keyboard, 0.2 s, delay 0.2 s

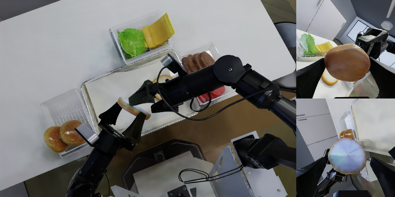R -11 553 83, -84 49 -25, 52 85 -8, 99. L -54 565 65, 52 -5 85, 65 -63 -43, 91. Camera 756, 0 98 17, 100 0 0

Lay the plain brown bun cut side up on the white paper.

R> a4 f3 L> x11
